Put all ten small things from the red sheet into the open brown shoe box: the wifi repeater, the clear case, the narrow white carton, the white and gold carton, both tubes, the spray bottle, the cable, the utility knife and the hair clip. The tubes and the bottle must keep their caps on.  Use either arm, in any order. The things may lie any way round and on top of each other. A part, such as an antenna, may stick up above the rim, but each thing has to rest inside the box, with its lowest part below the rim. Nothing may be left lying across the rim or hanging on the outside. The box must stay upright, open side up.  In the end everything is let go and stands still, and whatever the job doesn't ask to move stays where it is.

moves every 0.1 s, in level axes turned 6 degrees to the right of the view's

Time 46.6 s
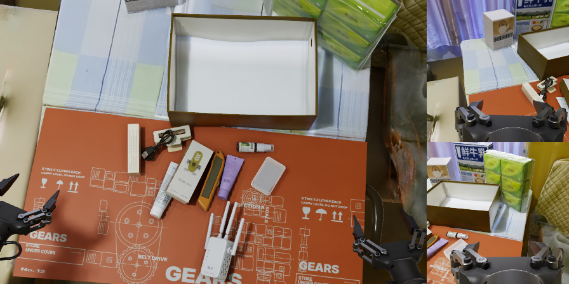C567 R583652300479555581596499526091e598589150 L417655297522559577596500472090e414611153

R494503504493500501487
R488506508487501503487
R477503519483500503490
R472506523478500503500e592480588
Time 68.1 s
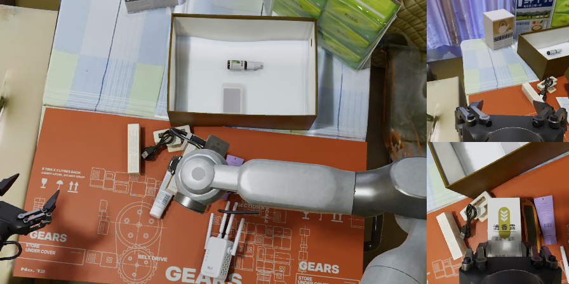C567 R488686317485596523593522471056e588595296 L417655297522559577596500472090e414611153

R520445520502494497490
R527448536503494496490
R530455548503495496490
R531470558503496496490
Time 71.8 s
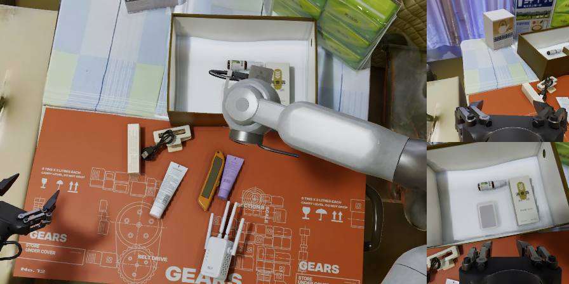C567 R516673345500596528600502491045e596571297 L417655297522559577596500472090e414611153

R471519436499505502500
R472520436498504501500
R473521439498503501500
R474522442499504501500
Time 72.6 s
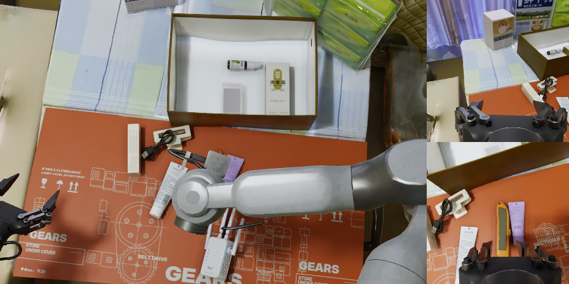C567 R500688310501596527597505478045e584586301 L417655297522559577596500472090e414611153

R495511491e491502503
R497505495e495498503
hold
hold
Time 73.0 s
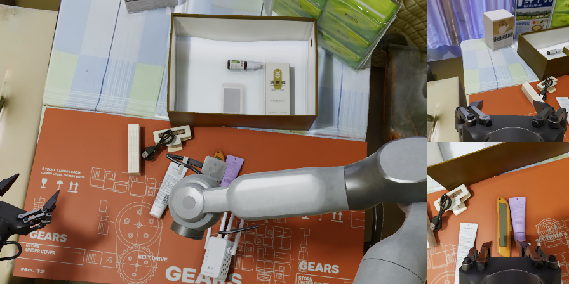C567 R499690309501596527597505478045e582587301 L417655297522559577596500472090e414611153

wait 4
R500514502500501500495
R500528504500502500495
R502539505499502499495
R502541506
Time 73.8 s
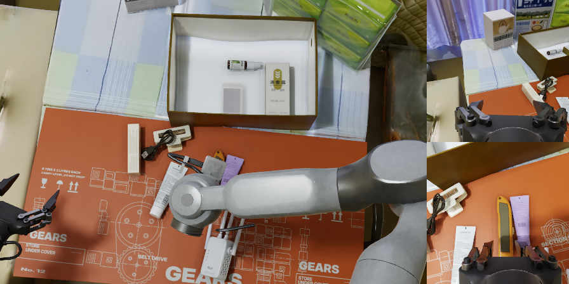C567 R499698311501596527597506476041e581591301 L417655297522559577596500472090e414611153

R502533505
R502524502
R500512500500500500460
R500505499500500500460
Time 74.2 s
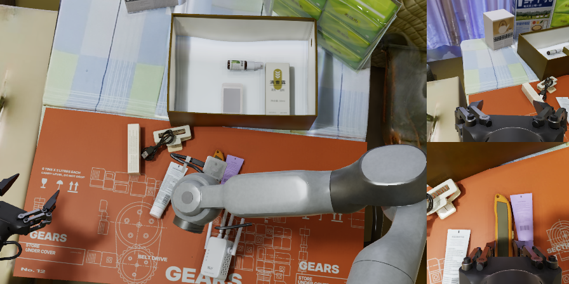C567 R500708313502596527597505475033e579595300 L417655297522559577596500472090e414611153

R499501499500500500468
R499501499500500500468
R499501498500500500468
R499489499
R498476499
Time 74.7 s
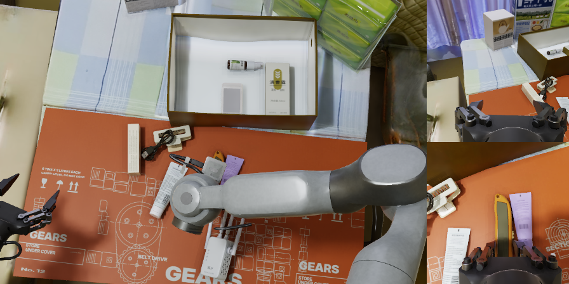C567 R500707312503596526597504475033e579595300 L417655297522559577596500472090e414611153

R496472502
R496476503
R498487502
R499494502
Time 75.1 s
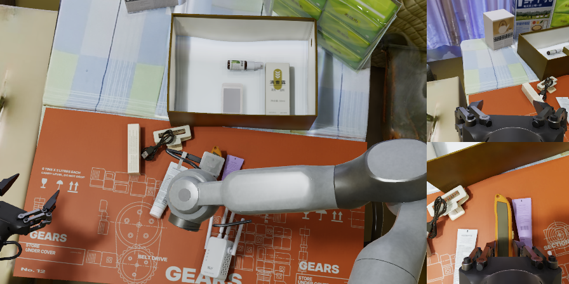C567 R498699313502596527597505476033e579591301 L417655297522559577596500472090e414611153

hold
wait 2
R503484501499499500490
R504470502
R509451513
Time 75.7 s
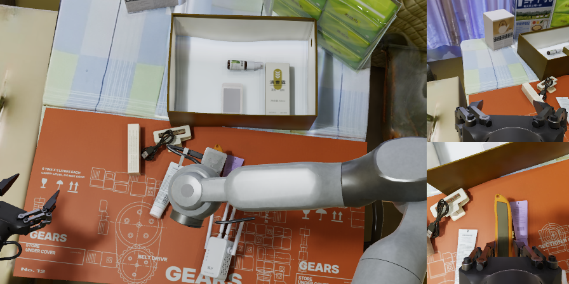C567 R500691313502597525597504476033e583586301 L417655297522559577596500472090e414611153

R515441519501498500490
R522443536
R525451547502498500490
R528467559
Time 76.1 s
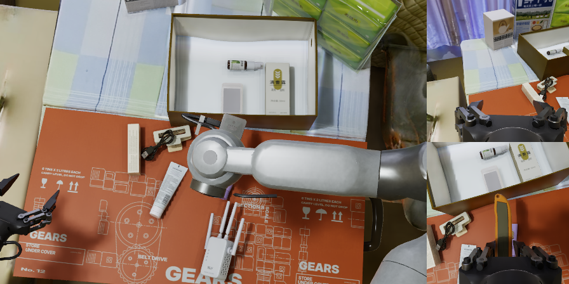C567 R508672326501597525598503481033e592574299 L417655297522559577596500472090e414611153

R528477566501500499490
R527489569
R525495570501500499490
R525504567e497508501
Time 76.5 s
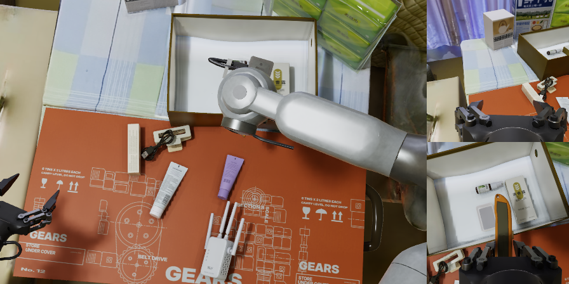C567 R516668348502597525599502483033e595570298 L417655297522559577596500472090e414611153

R525508567501499499490e493513503
R525522558
R527531551499500499490
R527542528499499498490
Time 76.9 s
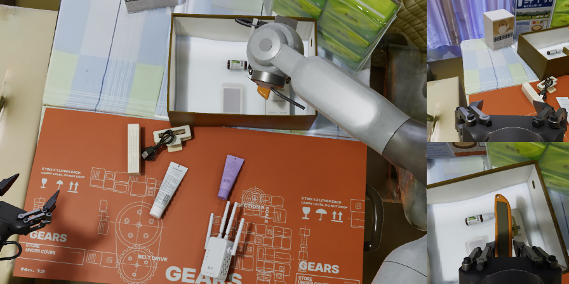C567 R528675374502596527599502486033e592576299 L417655297522559577596500472090e414611153

R524548511
R518548496e501524496
R515542494
R508531495
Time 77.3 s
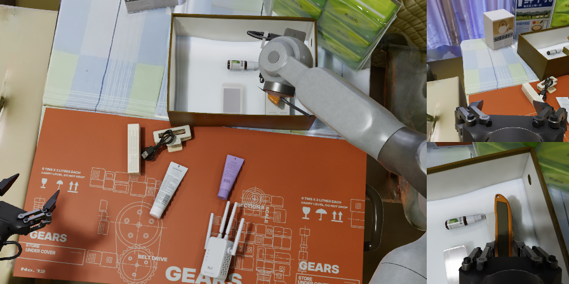C567 R534691375503596526599501486033e592583298 L417655297522559577596500472090e414611153

R505523497
R502514499499499500514
R500508499499499500512
R500504499500500499511
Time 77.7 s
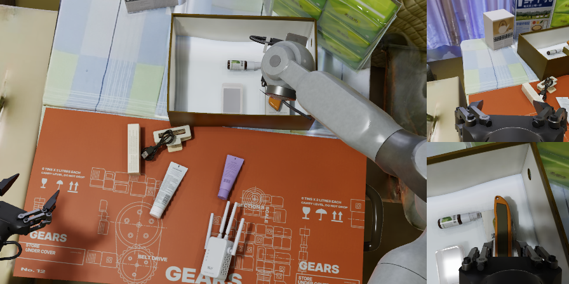C567 R535695375503597526599501486042e591585298 L417655297522559577596500472090e414611153

R499503498
R499503498
R500503498
R500503498
R500503498
R500503498
R500503498
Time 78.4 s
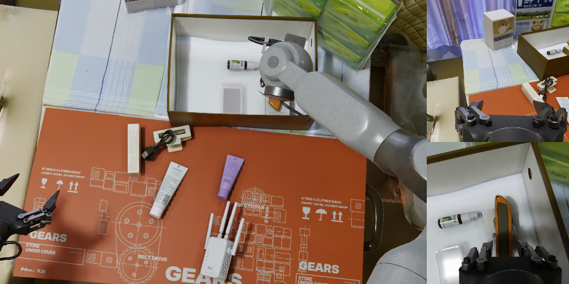C567 R535696375503597526599500486044e591585298 L417655297522559577596500472090e414611153

R500502499
hold
hold
R499487495
R497475491
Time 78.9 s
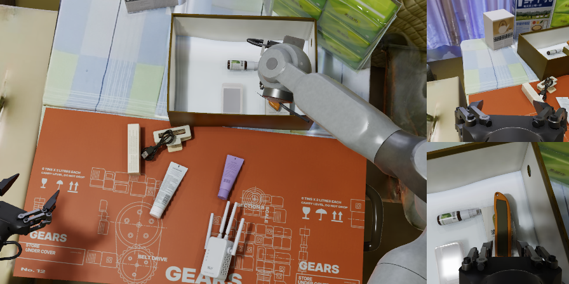C567 R534694373504597525599499487044e592584298 L417655297522559577596500472090e414611153

R488457483
R483448476
R476451465501501502500
R475457458
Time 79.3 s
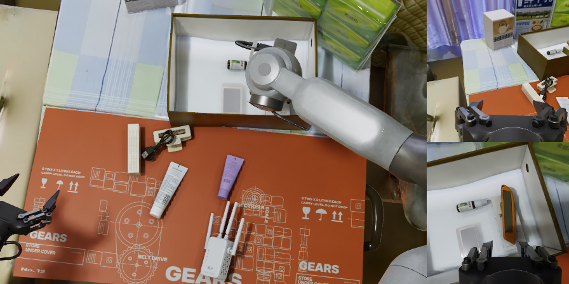C567 R528677361505597525599499484044e596578296 L417655297522559577596500472090e414611153

R475479448500501501507
R476496444500501500507
R477512438499500500505
R478519437499500500500
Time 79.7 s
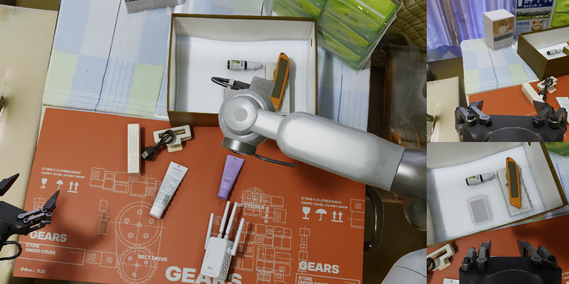C567 R519676340505596526598500481049e597578296 L417655297522559577596500472090e414611153

R479522440
R479523442499500500500
R483523452
R485523460e485507507
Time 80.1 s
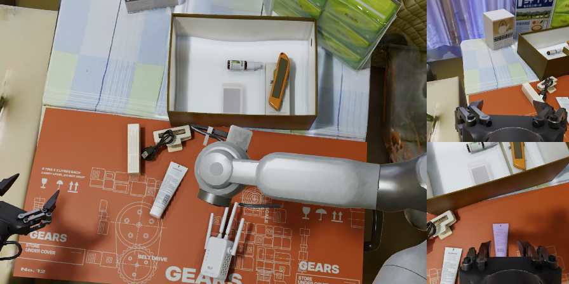C567 R512685320505596526598500479049e593584297 L417655297522559577596500472090e414611153

R490520475e486501507
R493516484500499500500
R497508495
R499504497
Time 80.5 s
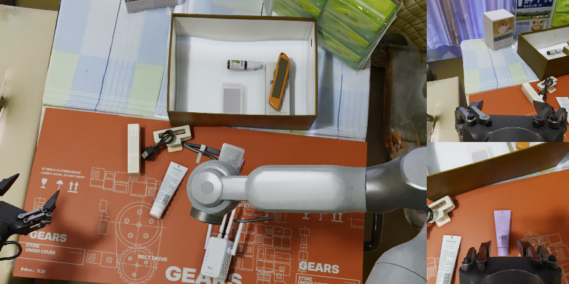C567 R510690315505597526598500480049e590586298 L417655297522559577596500472090e414611153

hold
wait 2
R500514503
R501528507
R504538507
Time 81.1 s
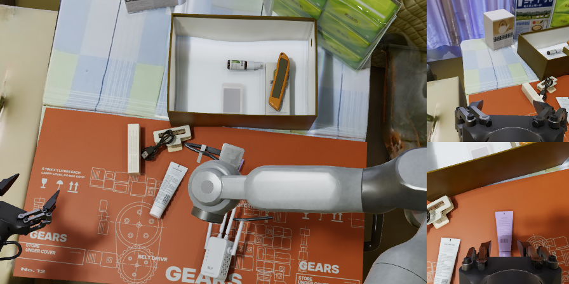C567 R510697317505596526598501480049e589588298 L417655297522559577596500472090e414611153

R504539508
R503531506e492510501
R502523504e493506501
R501511502500501500460
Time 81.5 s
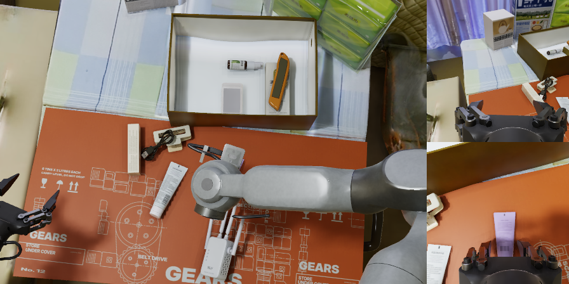C567 R510707319505597526598500480044e587592298 L417655297522559577596500472090e414611153

R501504500500501500460
R500500500500500500461
R500500501500500500469
R500500501500500500469
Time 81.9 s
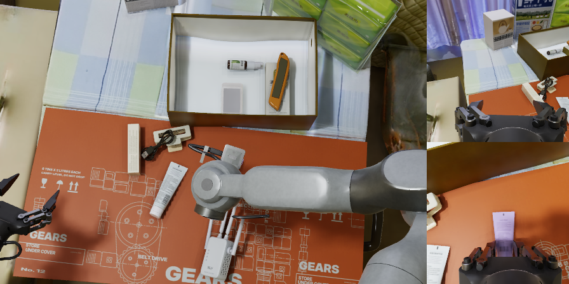C567 R511708319505597526598500479032e587592298 L417655297522559577596500472090e414611153

R500500501500500500469
R501488504
R502476508
R501472511
R501475510
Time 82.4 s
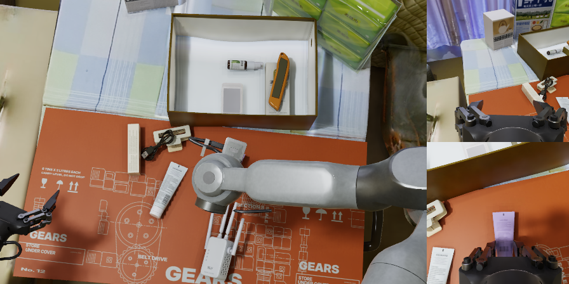C567 R511701321505597525598500480032e588589298 L417655297522559577596500472090e414611153

R501486505
R500493503
R501498501
R501498501
R501498501
R500498501
R500498501
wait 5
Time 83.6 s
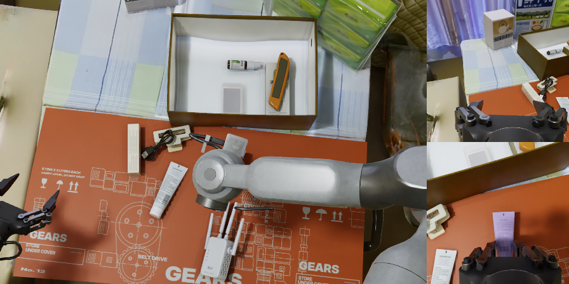C567 R511698322505597526598500479032e589587298 L417655297522559577596500472090e414611153

hold
R501486502500499500490
R502473503500498500490
R502455513500496500490
R504445519500495500490
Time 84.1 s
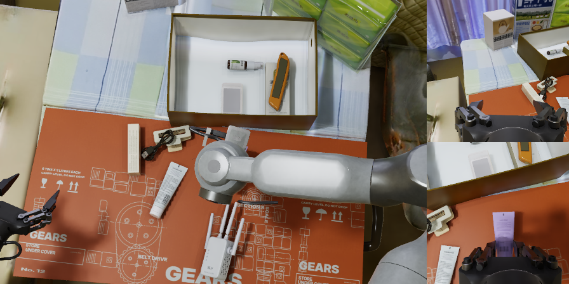C567 R512690322505597524599499483032e591582298 L417655297522559577596500472090e414611153

R505443535502496501490
R507448544502496501490
R508463556502496500490
R507474564502496500490
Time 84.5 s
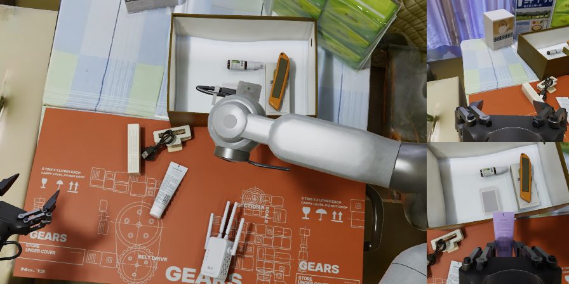C567 R514669340502597525600500492032e595571298 L417655297522559577596500472090e414611153

R506489566501496500490
R504497567501496500490
R506513563501496500490e482514508
R506524559501496500490e479520509
